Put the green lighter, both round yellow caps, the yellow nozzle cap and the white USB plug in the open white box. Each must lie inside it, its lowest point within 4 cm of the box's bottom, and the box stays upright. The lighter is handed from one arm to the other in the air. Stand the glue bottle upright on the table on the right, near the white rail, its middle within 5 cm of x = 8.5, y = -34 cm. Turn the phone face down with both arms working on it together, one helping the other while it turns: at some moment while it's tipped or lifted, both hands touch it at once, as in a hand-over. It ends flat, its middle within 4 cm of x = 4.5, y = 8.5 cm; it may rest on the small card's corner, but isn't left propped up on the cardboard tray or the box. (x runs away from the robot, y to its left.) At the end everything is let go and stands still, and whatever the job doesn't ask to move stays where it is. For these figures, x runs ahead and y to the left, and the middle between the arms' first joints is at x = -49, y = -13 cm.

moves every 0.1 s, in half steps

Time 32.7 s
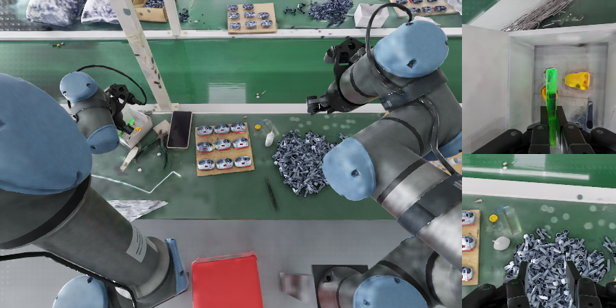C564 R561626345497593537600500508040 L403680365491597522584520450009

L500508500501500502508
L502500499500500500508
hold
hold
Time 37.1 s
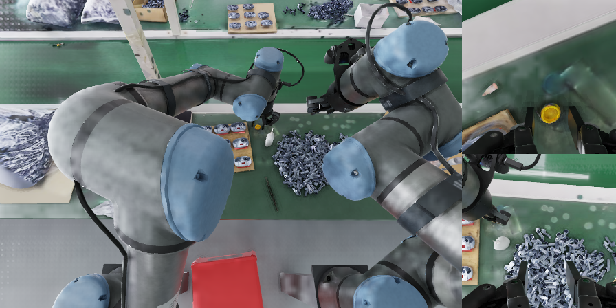C564 R561626345497593537600500508040 L527685371500600500594500465035

L500508500498500501464
L500500500500500500464
L500498500500500500479
L500498500500500500479
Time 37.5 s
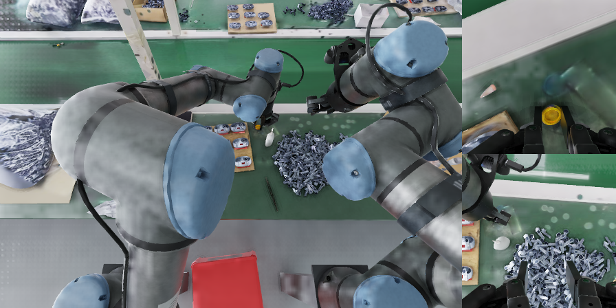C564 R561626345497593537600500508040 L527686371500600500594500465020

L500498500500500500479
hold
hold
hold
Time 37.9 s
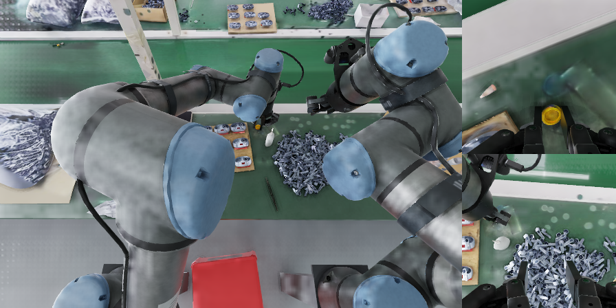C564 R561626345497593537600500508040 L527686371500600500594500465020

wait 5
L500474500498514497490
L500450500497528495490
R482520501502512499514 L497410502497550490490
R465540504502524499514 L494390501498560489490
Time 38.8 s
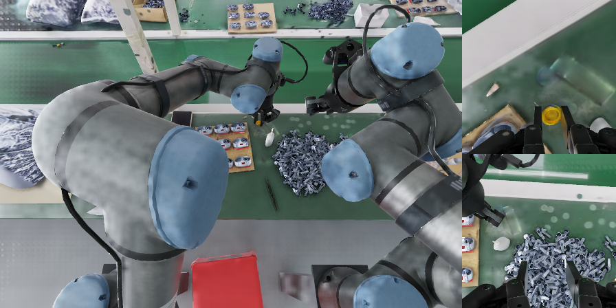C564 R560628345499593537600500504046 L527675371503600497584496446020

R438572509503542498513 L456392489497566488490
R425586511503550498500 L420410475497562488490
R413602510506558499500 L379454460497546490490
R413602510506560499500 L367480455499532494490
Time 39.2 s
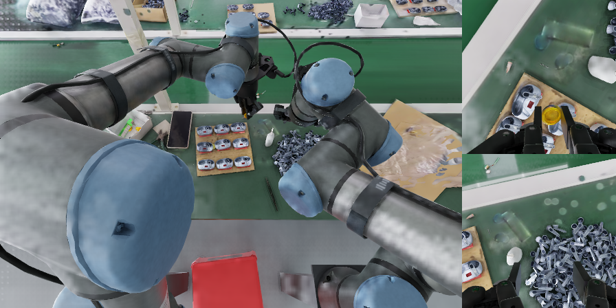C564 R546644347512592538596499472054 L512661366509599494560490420020

R417598509506558499500 L356502453500522496490
R423588511503552498500 L356500457500522496490
R440566508502540499500 L356502460499522494490
R455548506502530499500 L354502465498522497490
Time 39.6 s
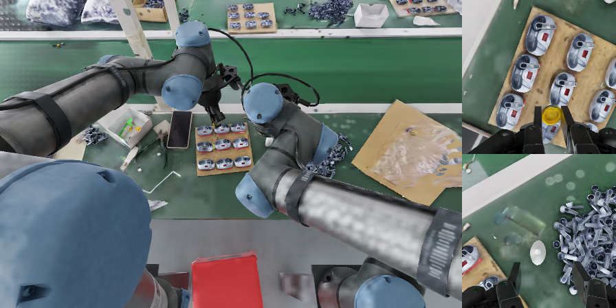C564 R534659348524591534583499444054 L486661358511599492548488413020

R477522504502514499500 L352502473498524497490
R490508503 L350500482498524497490
L349500492499524494490
L349502496499522494490
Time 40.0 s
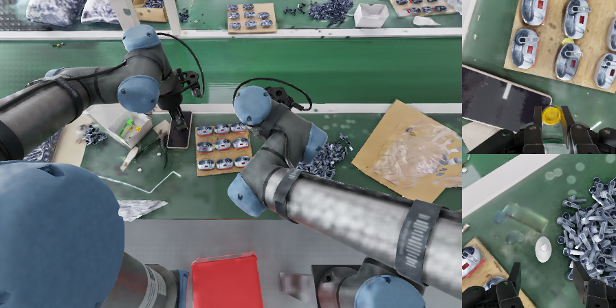C564 R532661348526591533581499441054 L462661355512599490535486408020

L351502507500522496490
L350502514498524497490
L351500523498524497490
L350502526498524497490
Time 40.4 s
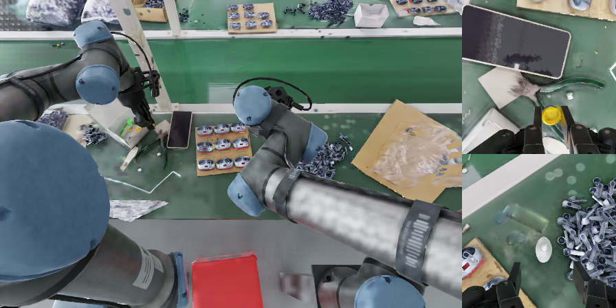C564 R532661349526591533581499441054 L432660358513598487519484403020

L358518523499532494490
L364534522498542492490
L409562514496556489490
L445576509496564489490
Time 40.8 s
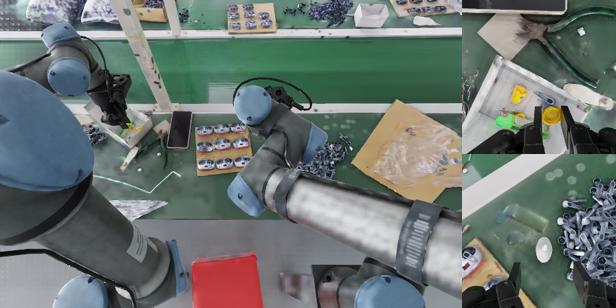C564 R532661349526591533581499441054 L411667361514597482490483402020

L482578501496560489490
L489566502497550490490
L497548499499528494490
L500538500498514497490
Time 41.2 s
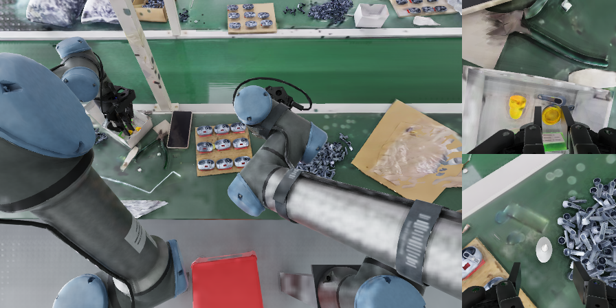C564 R532661349526591533581499441054 L409678362513596476463483409020

L499522498500502500514
L499512498500502500508
L499504498500502500508
hold
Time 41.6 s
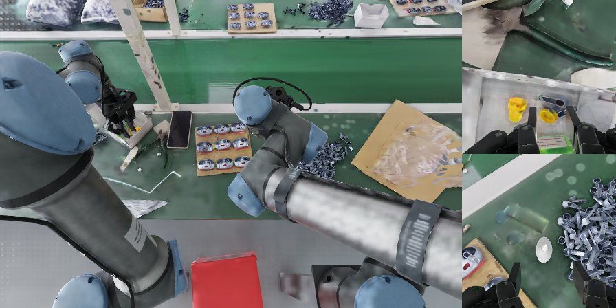C564 R532661349526591533581499441054 L409680361513596476462483409029

hold
hold
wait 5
R504518507501506502500
R506536515501512502500
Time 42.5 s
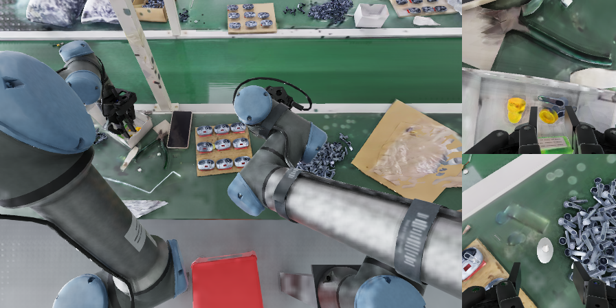C564 R532661349526591534580499440054 L409680361513596476461483409028

R515558521500512500500
R519568521499508498500
R518562519
R518554515
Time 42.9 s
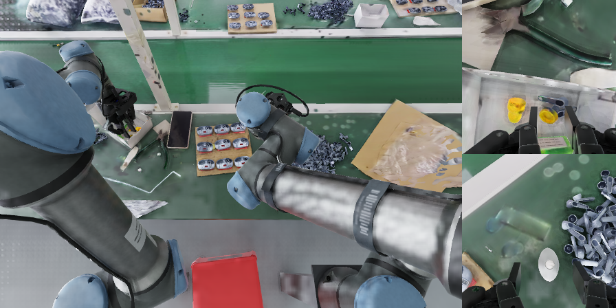C564 R535673354527591532576500436054 L409680361513596476461483409028

R513538511
R511532507
R506518503500502500460
R506510499500502500460
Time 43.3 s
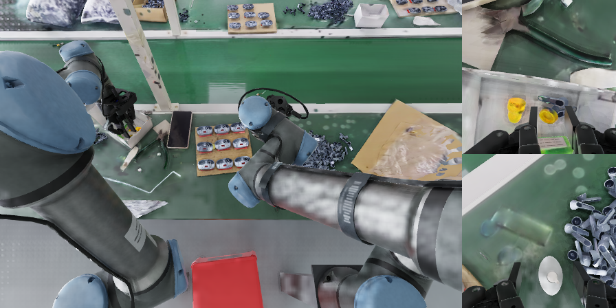C564 R536677355527591532576500435046 L409680361513596476461482409028

R503504498500500500460
R502502496499500498463
R502502499499500498477
R503502498499500498477
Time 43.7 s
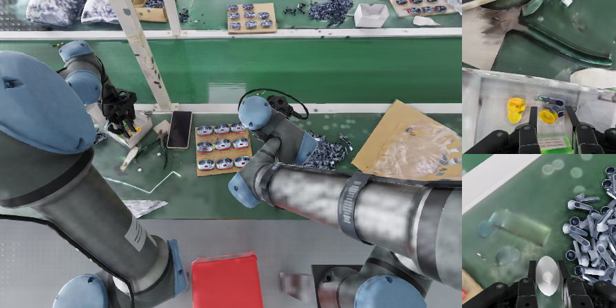C564 R536677355528590532576500435023 L409680361513596476461482409028

R500502500500500500478
hold
hold
hold
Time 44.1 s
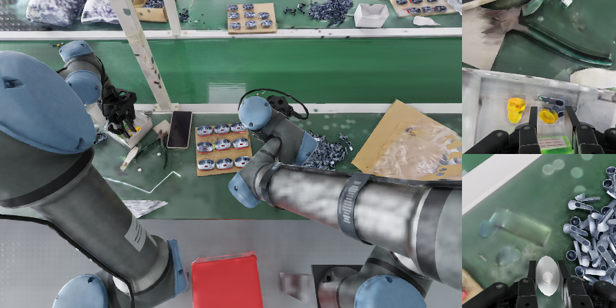C564 R536677355528590532576500435023 L409680361513596476461482409028

R505476504 L499484505502486499500
R510450508 L498468508505472497500
R538432540 L502448515509450495500
R562436566 L506442515513440495500
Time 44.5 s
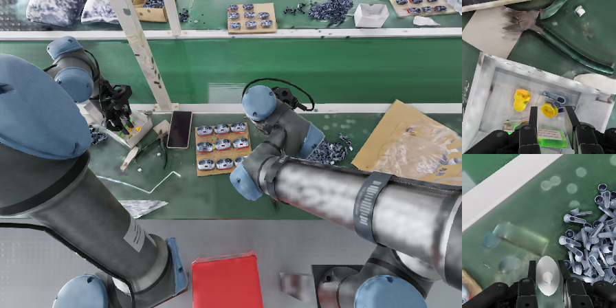C564 R541670359528590532576499435023 L409674363519597482480486403028

R588464590 L522446513513432495540
R590490593 L531454510515432494540
R574526579 L548468507514430492540
R553542559 L556476504514430492540
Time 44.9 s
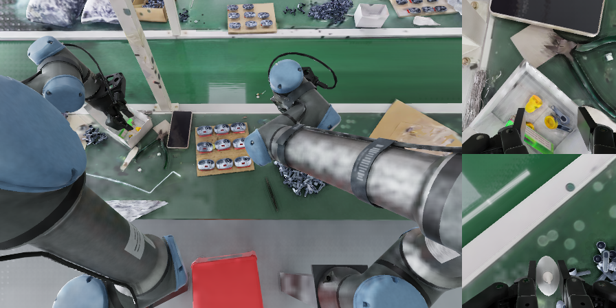C564 R555669374528590532576499435023 L415667365527596501523495403059

R526544529 L570488501512430493534
R511534514 L579494500513430495522
R499526503 L582498498513430495510
R500526500 L582498498514430492500
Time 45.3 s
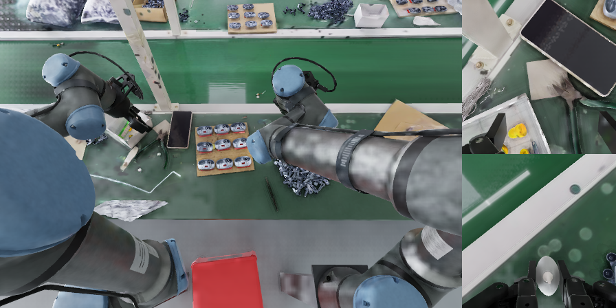C564 R558675377528590532576499435023 L427666365526595519559500419087

R500514500500500500526 L581496496514432492500
R500504500500500500526 L581498496514432492500
R500498500500500500526 L578500498513432495500
R500498500500500500518 L576504499512430493500
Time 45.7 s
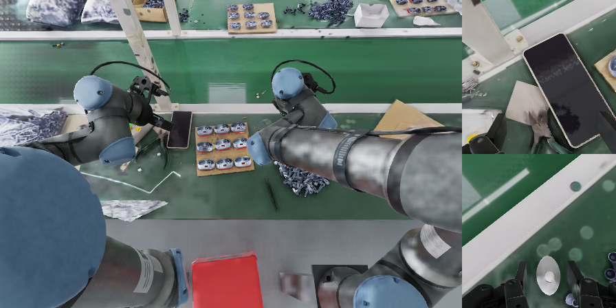C564 R558677376528591532576499435043 L442666365518591537587502452087

R500498500501500502506 L564510502512434493500
L551516505512438493500
L531520510509454495500
L519520509507466496500
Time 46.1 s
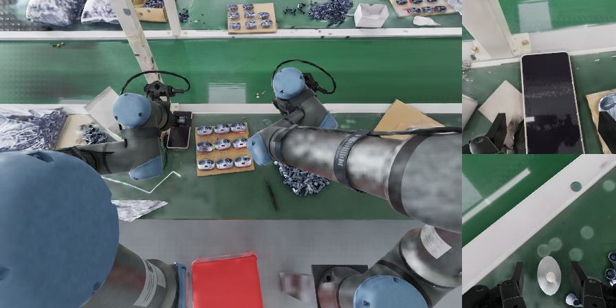C564 R558677376528591532576500435049 L452668366505587548599500489087

L506514506503484498500
L504506502502492499500
hold
hold
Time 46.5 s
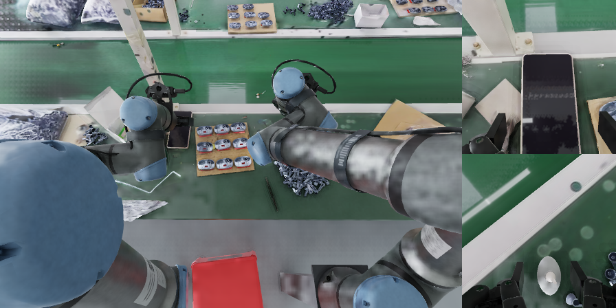C564 R558677376528591532576500435049 L452670367502587549600500496087

hold
hold
R491480493500498512500 L502518511
R484462489499496526500 L503536521
R471434478500492547500 L503556533
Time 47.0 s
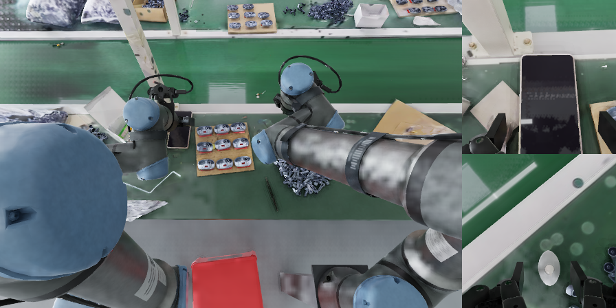C564 R556672375517593532577508436049 L453674369502587549600499496087

R462422471501490557500 L502560536
R451410464502490566539 L502556531
R444410464500490567539 L502546527
R436412463501490569539 L501532518
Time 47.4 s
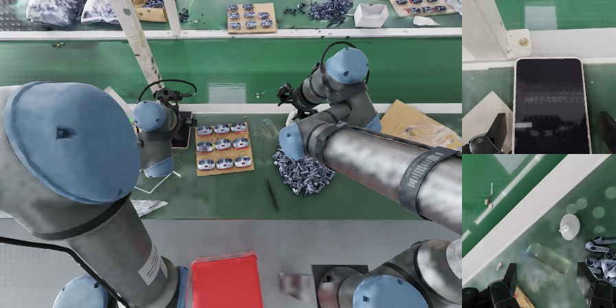C564 R547657369477592533571539441068 L453684374502587549600499496087

R432414463501488569526 L500526516
R424420461501488569514 L501512509500500500460
R418420463500488567500 L500506504500500500460
R412424461500490567500 L500498500500500500460
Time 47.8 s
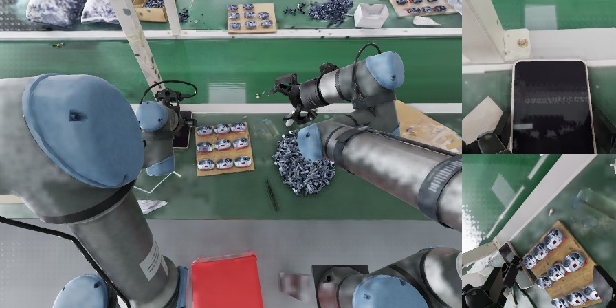C564 R533641362438572530551567446088 L453686376502587549600499496078

R412426461500490567500 L500500500500500500460
R411428459498490568500 L500500500500500500460
R411426459500488567500 L500500500500500500460
R416432464500490563500
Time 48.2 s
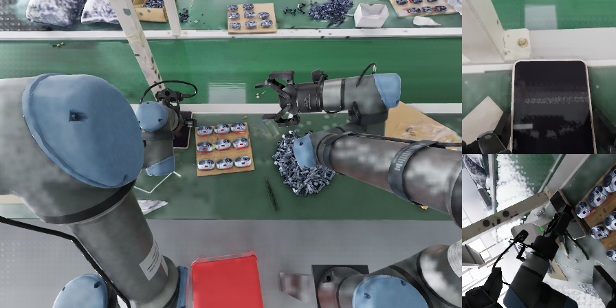C564 R517627355411539525522583449088 L453686376502587549600499496078

R421438465500490558500
R439452475499492545500
R456464480499494533500
R479482492500498516500
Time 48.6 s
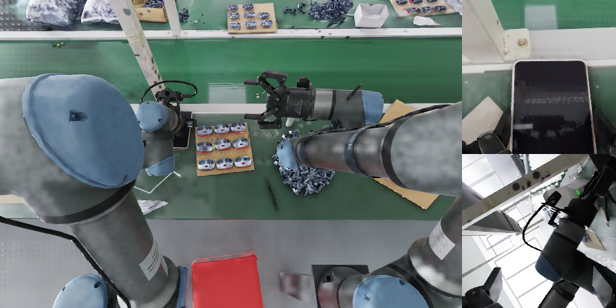C564 R507619350403515521502586449088 L453686376502587549600499496078

R489494497500498507500
hold
hold
hold
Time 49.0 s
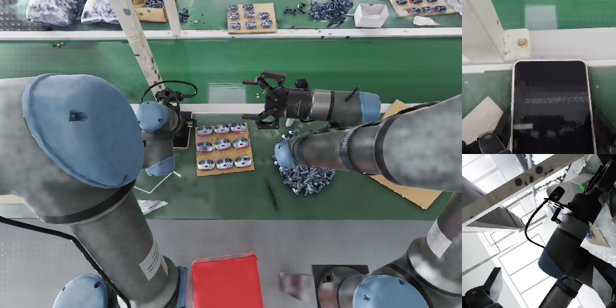C564 R506618350403512520500586449088 L453686376502587549600499496078

hold
L502478499497496488490
L503456498494490474490
L512420497490482452490
L519404496488478440490
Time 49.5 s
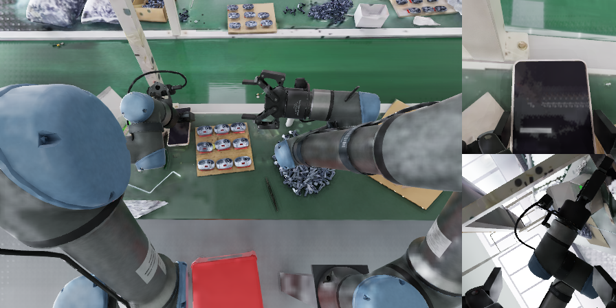C564 R506618350403512520500586449088 L455677375516587546598480504078

L532392491485474432490
L539394487485474432490
L554396482485474432490
L562396480485474432490
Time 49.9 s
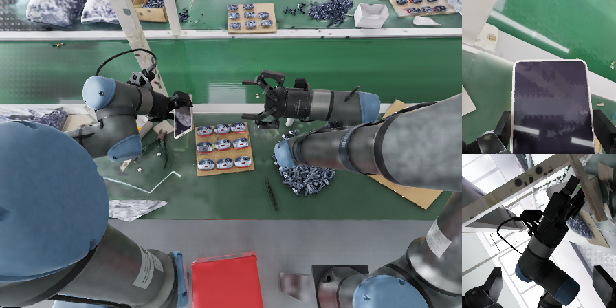C564 R506618350403512520500586449088 L463658372546578543578442522078

L576400471485474432490
L581402468485474432490
L588404464484474430490
L587402467483474431490
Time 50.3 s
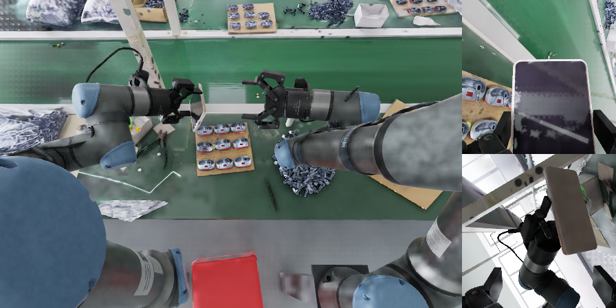C564 R506618350403512520500586449088 L478641367568557546542418540078

L586408468485476435490
L582414470487478438490
L562434475490484452490
L546452480490488464490
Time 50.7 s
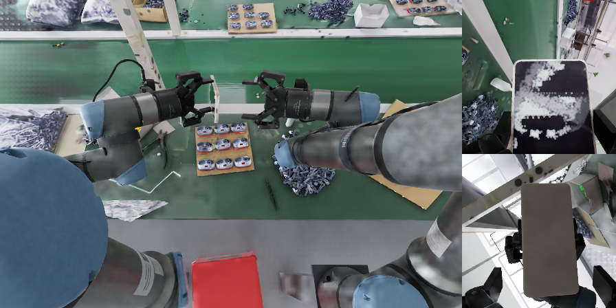C564 R506618350403512520500586449088 L490627362578536551508413549078

L523476491495494484490
L511492496498496492490
hold
hold
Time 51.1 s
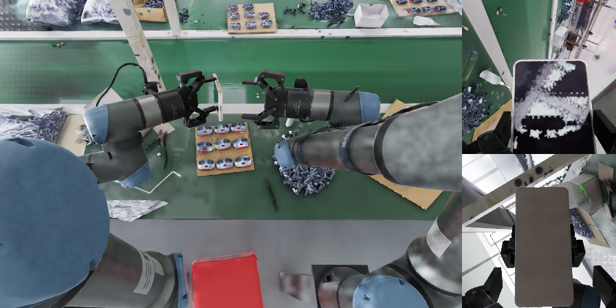C564 R506618350403512520500586449088 L493624361579531553500414551078

hold
hold
R475502508
R447506517501496502500
R430508518
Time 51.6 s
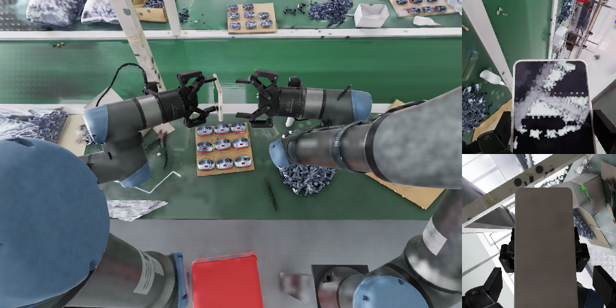C564 R500619352403511519500586449088 L493624361579531553500414551078

R435508515
R448504510
R456504508
R476502503500500500460
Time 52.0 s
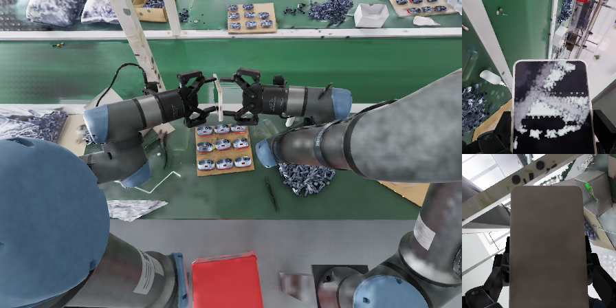C564 R491620354402511519500586450088 L493624361579531553500414551078

R488500500500500500460
R500498500500500500460
R500498500500500500460
R500498500500500500460
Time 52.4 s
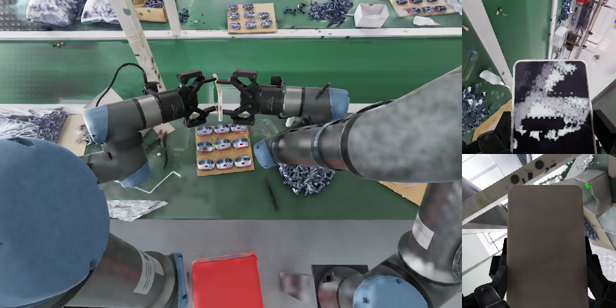C564 R490620354402511519500586449078 L493624361579531553500414551078

R500498500500500500460
L500500500500502500514
R500496500 L500498500500502500509
L500500500500500500509
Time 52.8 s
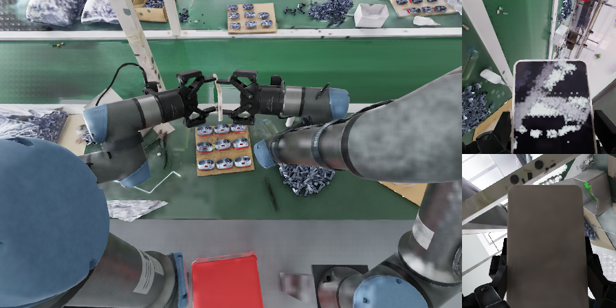C564 R490620354402511519500586449078 L493624361579531552500414551083

L500498500500500500507
L483496491503506512500
L467492480504512523500
L447482473509518534500
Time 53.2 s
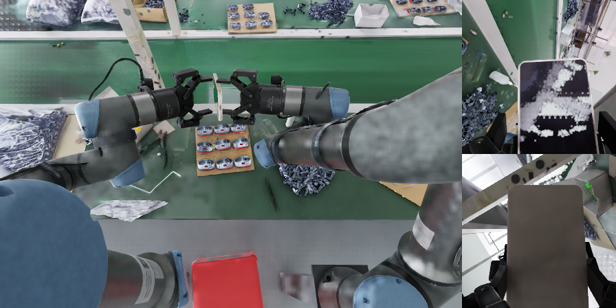C564 R490619354402511519500586449078 L491624359579535550507414550087

L440484473509518534500
R485520502506496487490 L430484472511522538500
R469540507511494475490 L424486470510522541500
R443568510519488454490 L398482465512528551500
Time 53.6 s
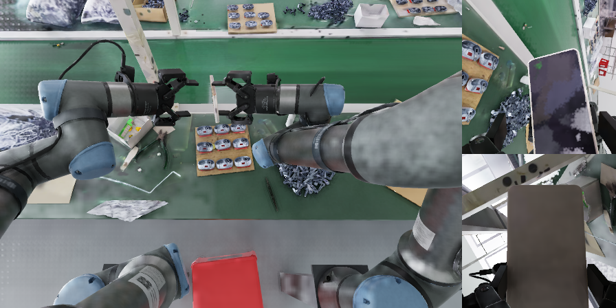C564 R486624355404521517511588453078 L477621353574554541537417542087

R431584513522488443490 L376482459514532559500
R422594513527484435490 L355482455516536563500
R421596516527484435490 L353484455514536564500
R421596516527484435490 L349482457515536565500
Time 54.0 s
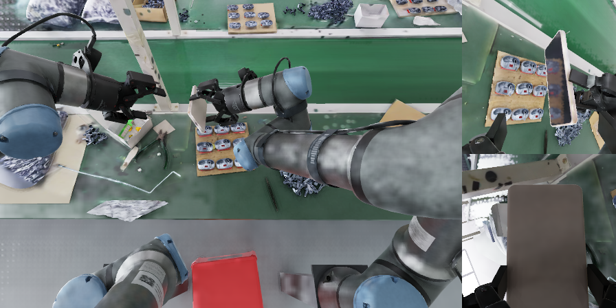C564 R474639357415550515544584467078 L455619346559574533570433525087

R423596515527484435490 L349482457515536565500
R429594514527484435490 L350482458515536565500
R435594513526484434490 L350482458514536564500
R448596510526486434490 L357482461513534562500
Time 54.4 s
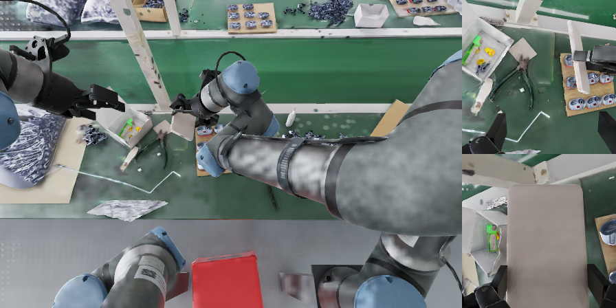C564 R461656360441578518577562486078 L428616338532590530594466501087

R457594509526486434490 L362484463513532557500
R470592508526484434490 L393486472510524545500
R476590507526484434490 L420490478509518534500
R486578504522486443490 L462494490503508517500
